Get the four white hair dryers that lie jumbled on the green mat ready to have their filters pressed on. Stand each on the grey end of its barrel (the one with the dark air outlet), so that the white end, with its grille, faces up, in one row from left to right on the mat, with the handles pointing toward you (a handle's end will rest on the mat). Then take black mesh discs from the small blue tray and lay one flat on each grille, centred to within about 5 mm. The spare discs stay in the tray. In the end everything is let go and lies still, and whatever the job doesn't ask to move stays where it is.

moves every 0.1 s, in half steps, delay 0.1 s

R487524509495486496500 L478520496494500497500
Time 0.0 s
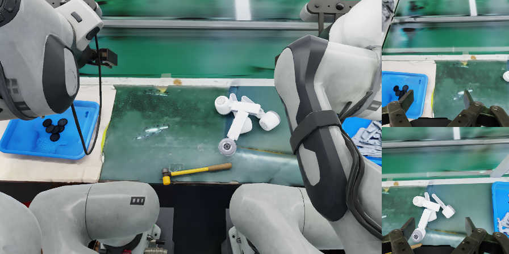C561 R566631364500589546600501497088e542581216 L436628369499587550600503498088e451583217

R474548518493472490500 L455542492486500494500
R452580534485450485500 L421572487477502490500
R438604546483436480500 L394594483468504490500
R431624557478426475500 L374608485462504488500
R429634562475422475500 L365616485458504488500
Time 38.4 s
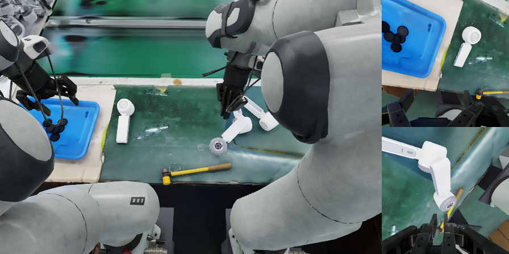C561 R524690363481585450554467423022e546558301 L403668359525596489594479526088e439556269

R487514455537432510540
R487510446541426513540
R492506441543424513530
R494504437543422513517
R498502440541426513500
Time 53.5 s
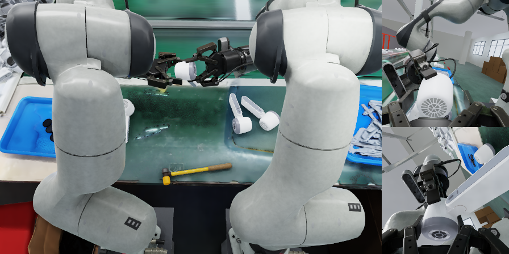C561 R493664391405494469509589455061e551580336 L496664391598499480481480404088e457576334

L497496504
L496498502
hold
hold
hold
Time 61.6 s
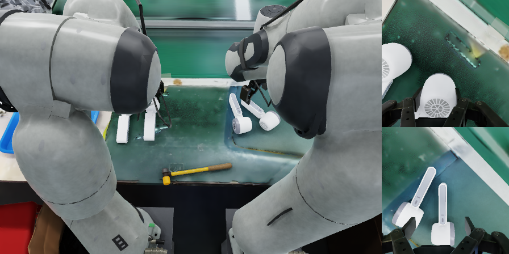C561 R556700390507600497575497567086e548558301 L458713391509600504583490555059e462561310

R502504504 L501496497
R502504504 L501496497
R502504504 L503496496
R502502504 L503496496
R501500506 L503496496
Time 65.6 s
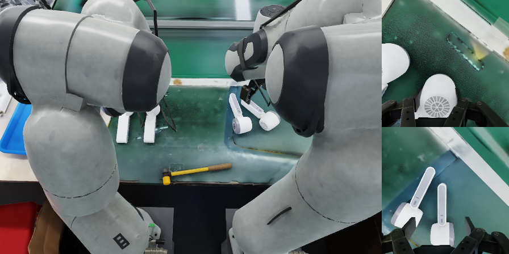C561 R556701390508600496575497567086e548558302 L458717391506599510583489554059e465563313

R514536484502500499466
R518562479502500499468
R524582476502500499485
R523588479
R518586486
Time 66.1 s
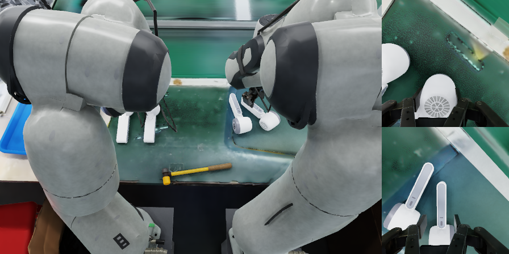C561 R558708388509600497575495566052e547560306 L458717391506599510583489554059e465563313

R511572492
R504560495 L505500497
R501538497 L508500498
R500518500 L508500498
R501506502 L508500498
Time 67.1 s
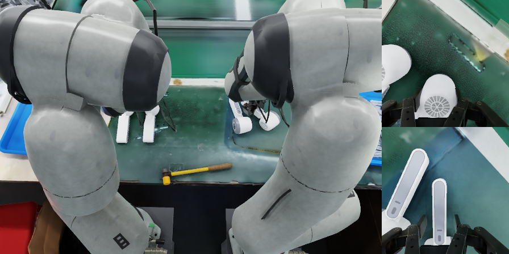C561 R560720387509600497575495566052e544565316 L457717391506599510583490555059e465563313

L508500498
L508500498
L508500498
L508500498
L508500498
L507500496
R499498498500500500460 L505500497500500500526
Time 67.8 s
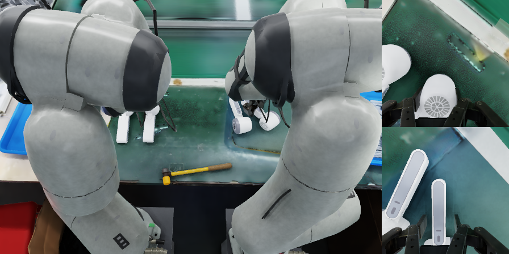C561 R560720387508600497574496567052e544565316 L458717391506599510583490555059e465563313

R499498498500500500460 L505500497498500501526
R499498498500500500460 L505500497500500500526
R499498498500500500467 L504498500500498500521
R499498498500500500479 L494496505501496502507
R499498498500500500479 L488496507
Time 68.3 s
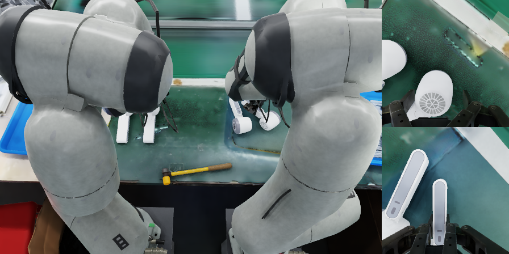C561 R560720387508600497574496567022e544565316 L460718390507599508584490553085e465563313

R499498498500500500479 L486496507
L486496507
L487496505
L490498503
L495498503
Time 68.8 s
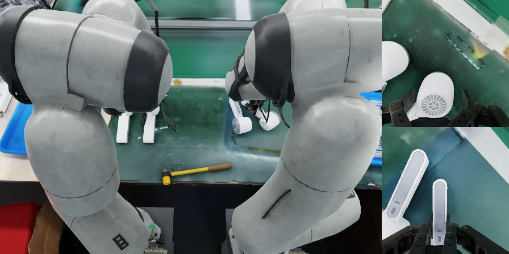C561 R560720387508600497574496567022e544565316 L459717391506599509583490555085e465563313

hold
hold
hold
L498468496
L496436493
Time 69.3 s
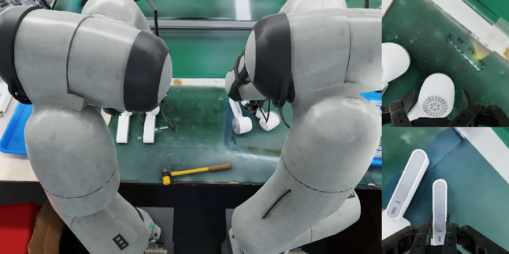C561 R560720387508600497575496567022e544565316 L458717391505599509583491555085e464563312

L505392488492486493500
L523356479481472485500
R500476500 L540348472467454477500
R500450500 L548352475458440472500
R476420501497516508490 L548366479452434473500
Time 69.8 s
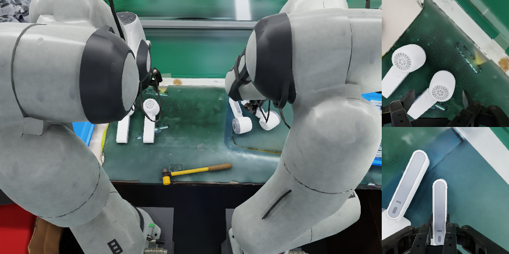C561 R560719387508600498575496566022e545564314 L456700391504600498572499569085e455558303

R452398503498530517490 L543382487449432480500
R414390509496550531490 L545392492447430481500
R385392518496566543490 L546396498447428481500
R370398523494574548490 L543402504445428481500
R365404528492578549490 L540404508446428483500
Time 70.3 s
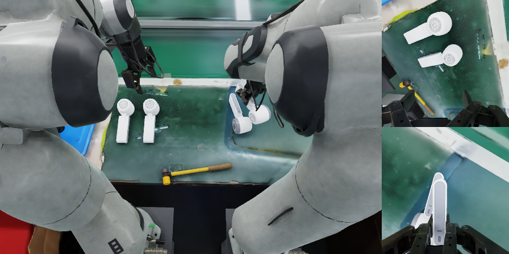C561 R547702387489599497588511545022e548558301 L462677387523593472534519592085e450557301

R366408530490578550490 L541404513446428483500
R366408530490580550490 L541402514445428481500
R368408529489580551490 L541404514449432480500
R367406527489580551490 L540406515451436480500
R369406522489580551490 L537420514461446482500
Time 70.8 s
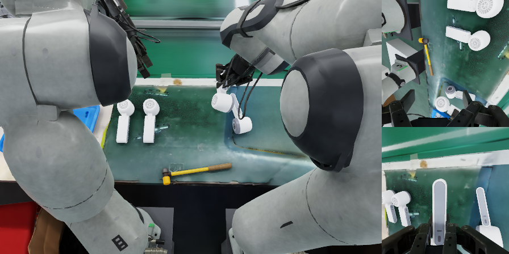C561 R520684392455589507589545498022e550556290 L466659386547578458491551586085e454560308

R370406519489580551490 L535428515468456483500
R382412517490576546490 L530450514481472485500
R390420515491572543490 L527466513491484487500
R412434513492562536490 L524478512496492488500
R427444511491552530490 L524482512498496488500
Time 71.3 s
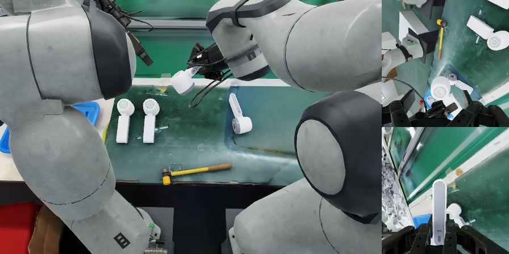C561 R495667396437571530558570458022e551554281 L468651387558570458474564572085e453560310

R457466509491534518490 L523482510500498487500
R481480510494520510490 L522484511500498487500e497504508
R497492511496512505490 L515488510502500490500
R502496512497510504490 L509492509501500493500
R501498511496508502490 L507496505
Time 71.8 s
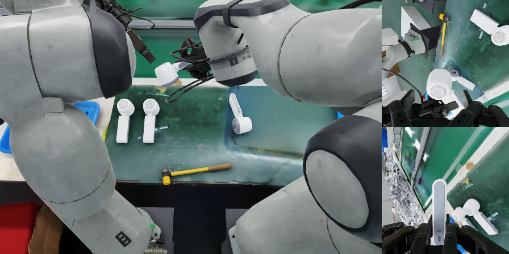C561 R488662396435566538544574448022e552554277 L470649388562567459476566571085e453561311

R501498511498506501490 L504498503
R500498509
R497498508
R497498506
R495498507
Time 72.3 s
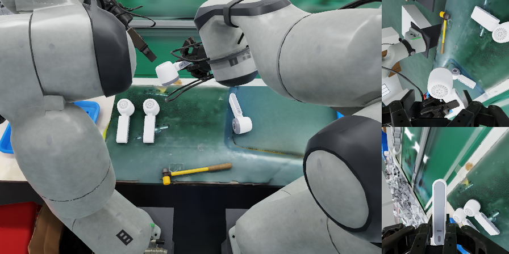C561 R489662396436566539542573447022e552554277 L471649388563566459477566571085e453561311

R497498506
R497498506
R498500505
R500500504
R499502503
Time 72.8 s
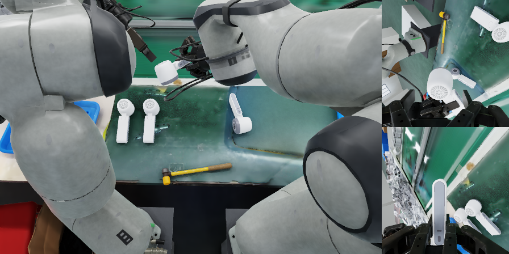C561 R488661397436565540542574447022e551554277 L471649388563566459477566571085e453561311

R499504503
R501504502
R501504502
R501504502
R501504502
R501504502
R501504502
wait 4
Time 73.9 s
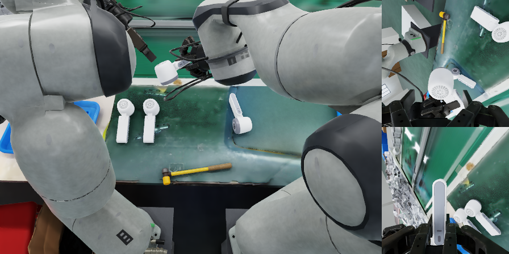C561 R488662397436566540542573446022e551554278 L471649388563566459477566571085e453561311

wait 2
L518518486502506499500
L534534475504510498500
L548552463504510498500
L556566457504508500500
L553562459
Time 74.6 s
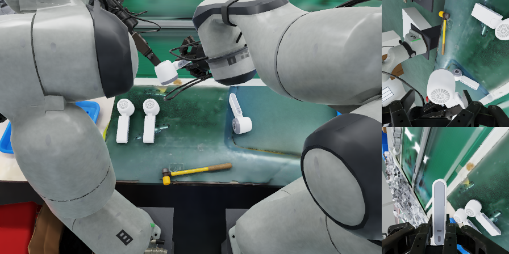C561 R488662397436566540542573446022e551554278 L475653386562565456481566572085e454561311

L548550459
L532526470
L521506480505496497500
L513494486505496497500
L511490490505496497500
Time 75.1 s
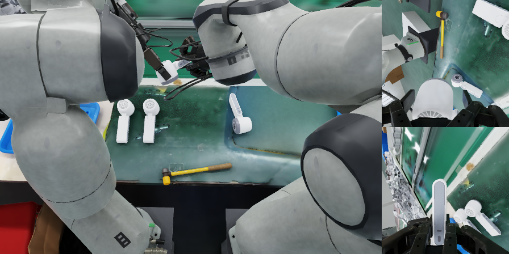C561 R488662397436566540542573446022e551554278 L481661382559566454482567572085e456561311

L511492490505496497500
L511494490505496497500
L510494488
L506494490
L503496494
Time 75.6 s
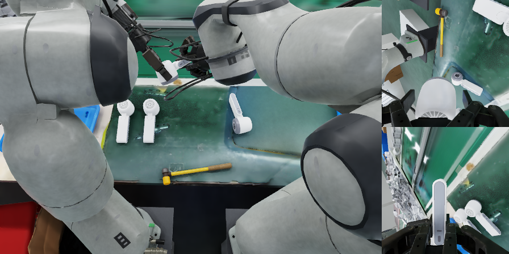C561 R488662397436566540542573446022e551554278 L482661381561566456482565574085e454560308

hold
L496500502
L496502505
L496504505
L496504505
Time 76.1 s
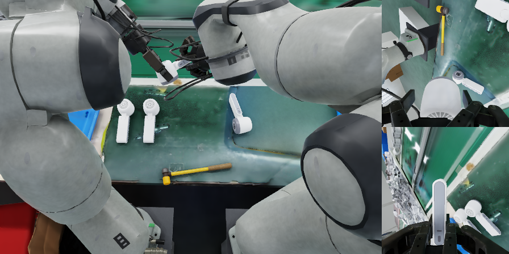C561 R488662397436566540542573446022e551554278 L482660380562566458482565574085e452559306

L496504505
L496504505
L496504505
L496504505
L497504504499502503460
L497504504499502503460
L497504504499502503460
L496504502498502501460
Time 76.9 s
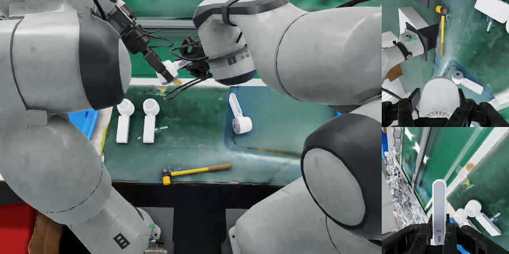C561 R488662397436566540542573446022e551554278 L482660380562566458481564574065e453559306

L501502497498502501460
L499502498497502499460
L498502496497502499460
L498502496
L498502496
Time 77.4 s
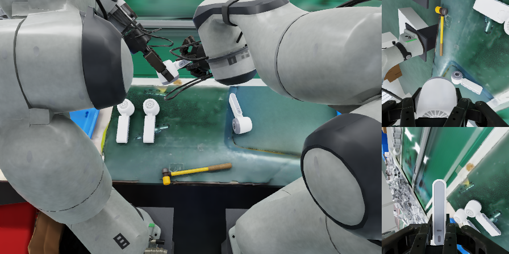C561 R488662397436566540542573446022e551554278 L482660381561567458481564574061e453559307

hold
hold
hold
hold
hold
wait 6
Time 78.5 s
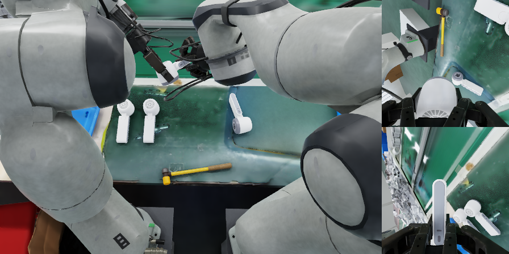C561 R488662397436566540542573446022e551554278 L482660380561566457482565574061e454559307

hold
hold
hold
hold
R501498502500502500532
R501498502500502500532
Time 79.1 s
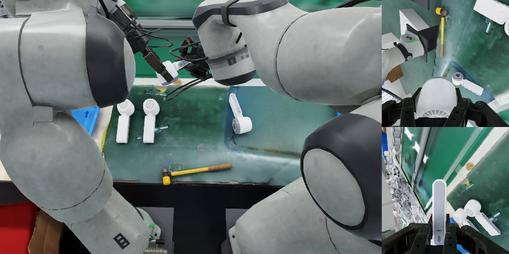C561 R488662397436566539542573447022e551554278 L482660380561566457482565574060e454559308

R501498502500502500532
R502500499498502501522
R503506496497502499509 L504496503
R503510494 L506494503
R503510494 L506494503
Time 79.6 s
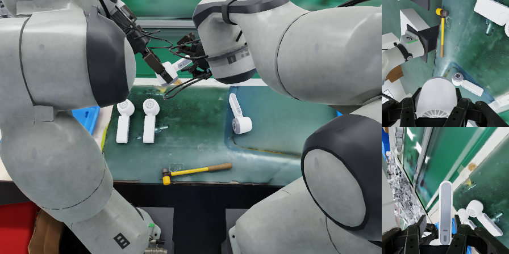C561 R488660398436565540542574447054e551554278 L481661380561566456482565574060e454560308

R503510494 L506494503
R503510494 L504494503
R503508494 L504494503
R503506496 L502494504
R501504497 L502494504
L502494504
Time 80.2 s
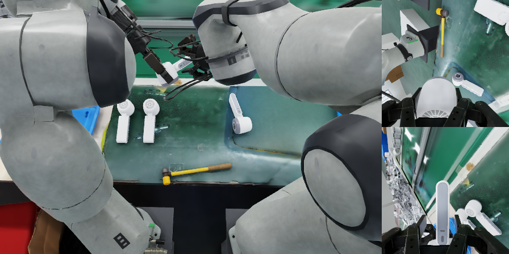C561 R488661397436566540541573446054e551554277 L482661380561566456482565574060e454560308

L504494503
R519480488 L503496501
R537460476 L503496501
R578452463498488492500
R613448452495476487500
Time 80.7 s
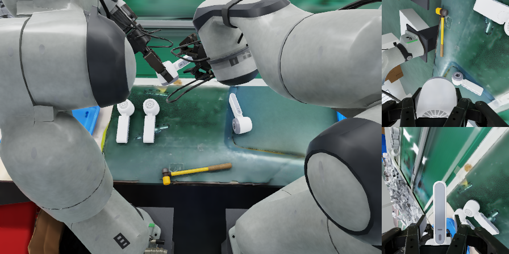C561 R491660396438568539544572445054e552554276 L482660380561566457482565574060e454560308

R640480456489458479500 L502508499504510500490
R655516464483446468500 L501516502508522498490
R660550477480438461500 L500534504515540494490
R653568494477432456500 L494550505520556494490
R650578509475428452500 L487572509523572497490
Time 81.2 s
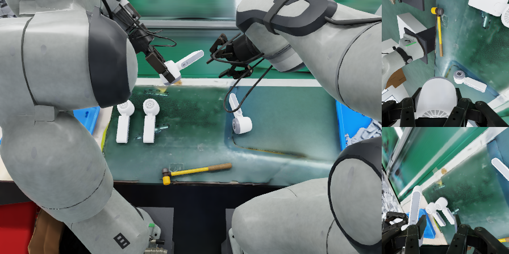C561 R518659387444581516570557457054e556555269 L484661381560566455492560579061e455560309

R650586518472426451500 L481588510525584500490
R653590524471424450500 L478596514525590500490
R658588521469424451500 L476596515525592500490
R652580517471428454500 L473594517527594499490
R645572514473432458500 L472590519529594499490
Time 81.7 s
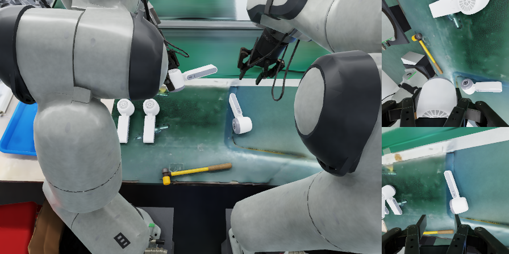C561 R546673387475595484597524489054e553556289 L485673382539573445537542583061e464565317

R624558512475442466500 L473588521530592498490
R606544508478452471500 L474586520532592497490
R571526506484468483500 L476584519533592498490e528508501
R543510504489480492500 L476586515533594498490
R527500504492488497500 L478586509532594497490
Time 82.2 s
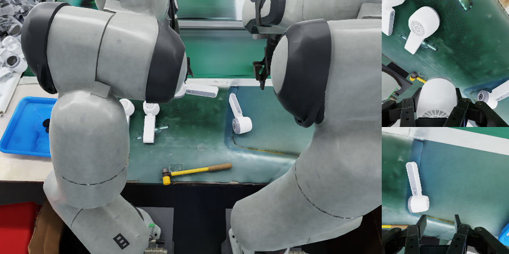C561 R565684388502596470599503517054e550559304 L485687386513584448579523557061e470568320

R522496502493492499500 L478584505531594495490
R521496500493494499500 L478580500530594493490
R521498500493494499500 L479574500530594493490
R517500502493494499500 L482570496532594492490
R511504503 L483564493532592492490
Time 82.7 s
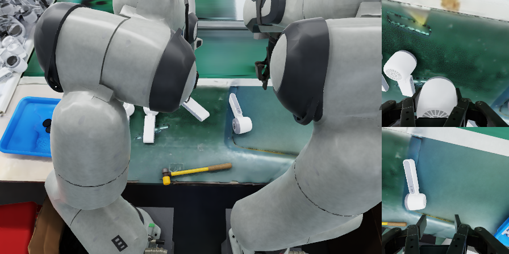C561 R567683388503595469598503520054e550559305 L484703391493594467599510508061e473568318

R505506504 L485558490529588491490
R499506503 L486552487526584493490
L486542487522572495490
L488534486518562495490
R496496497 L490520485511542499490
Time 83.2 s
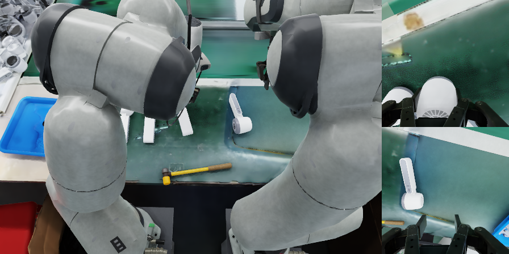C561 R568684388504594466598503521054e550561308 L484714393488599490592507463061e474567315

R496494497 L490508485504528500490
R496496497 L491498487501518502490
R496496497 L490494489501514502490
R496496497 L489494488501512502490
R496496497 L489496488501512502490
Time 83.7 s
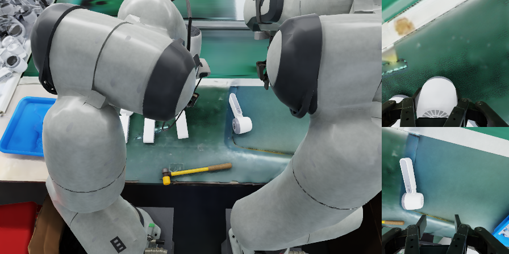C561 R568684389504594466598503521054e550561308 L484716393489599495588507453061e473566315

R498496496 L491498487499510503490
R498496496 L493498490501506502490
R498496496 L495500496
R498498496
hold
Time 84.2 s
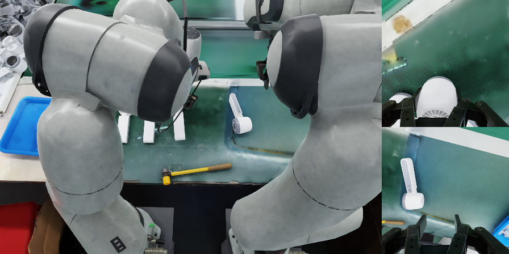C561 R568683389504594467598503522054e550560307 L483716391488599496586508449061e472565313

hold
R500502496
R500502496
R500502496 L499508503
L499514503504502498490
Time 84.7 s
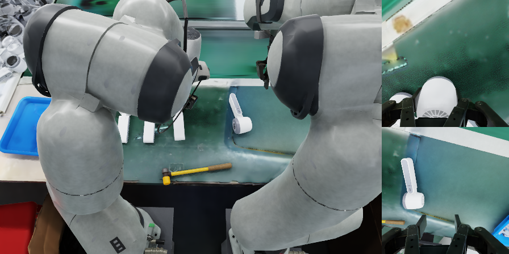C561 R568683389504594467598503521054e550560307 L483716391488599496586508449061e472565313

L499520503505502497490
L498522501
L500526500504500498490
L501528502505500497490
L502528504
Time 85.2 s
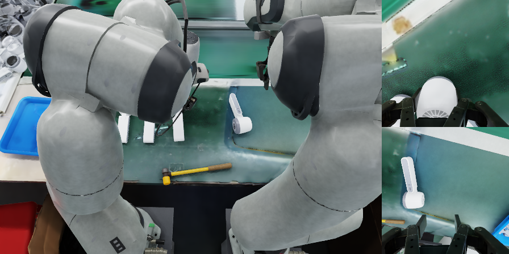C561 R568683388504594466598504522054e550560307 L483717391489599500585509448061e472565313

L501526502
L503522501
L505520504
L505520504
L505520504
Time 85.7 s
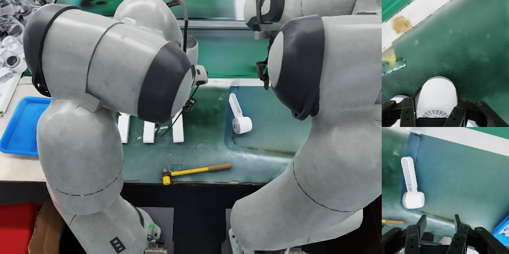C561 R568683388504594467598504522054e550560307 L483718391490599502585510448061e472565313

L505518504
L503516505
L502510508
L500506509
L499502507
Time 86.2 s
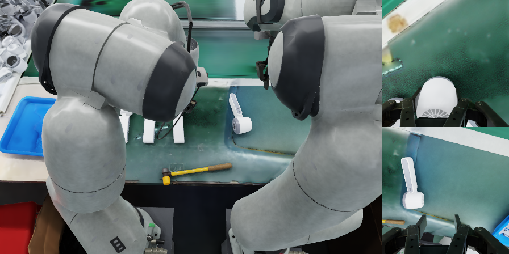C561 R568683388504594467598504522054e550560307 L483720391490599501585509448060e474567314

L501498506
L500496504
L501496502
hold
hold
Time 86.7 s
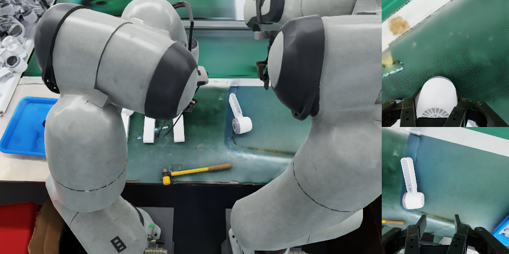C561 R568683388504594467598503521054e550560307 L483721392490599501585509448060e474567315

L500498496
L500498496
L500498496
L500498496
L500498496
L500498496
R477516503 L500498496499502498526
R454532506 L500498496499502498526
R418554512 L500498496499500498526
R392570514 L500498496500500500521
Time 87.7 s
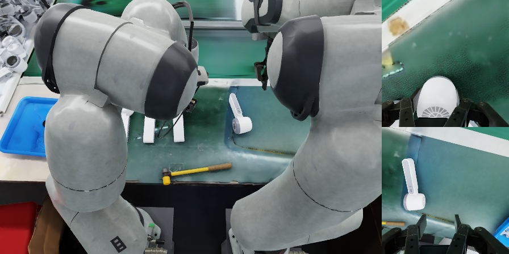C561 R565685388505594468598503521054e549560307 L483721392490600501585509448072e474567315

R380580516 L503466496500500500507
R378584517 L504434495
R396574516498504505500 L482398487501496497500
R412564517497506506500 L454368481502490495500
R444540514497506506500 L407374465503482492500
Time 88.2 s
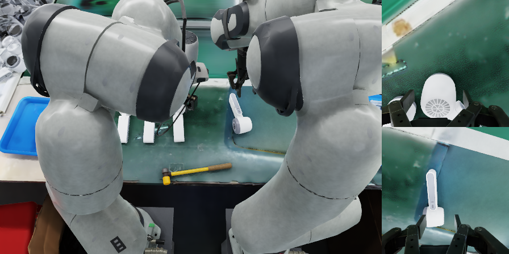C561 R546697390507594468597500523054e544563313 L483715392491600500585508448086e469564312

R466522513497506506500 L371392444503478489500
R481508515498506505500 L349414428502474487500
R484504517499506507500 L344428422503472485500
R484502517499506507500 L347430424503472485500
R483504516499504507500 L352430429505474484500
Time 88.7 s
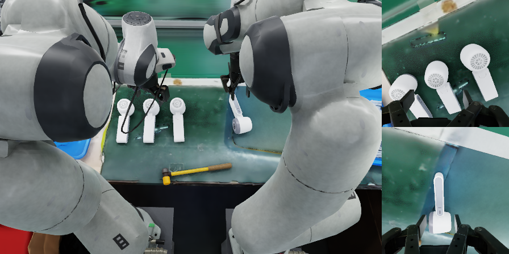C561 R542701390507594468597501523054e542565315 L457698386497600499592502461086e447556295

R489504513498504505500 L356430433505476484500
R493506508 L356430438505476484500e415514355
R497506504 L356432440506478486500e435520363
L355434443507478487500
R503500496 L351436445505478488500
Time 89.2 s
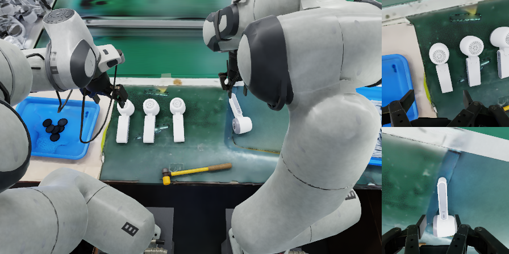C561 R540702392504595468598503520054e542565317 L427686374508600499597492478086e431557273

R503496496 L350434448503478489500
R503494496 L353434453504478491500
R501494497 L356436458503480494500
R501496497 L376448466503482496500
R501496497 L395456472501486497500
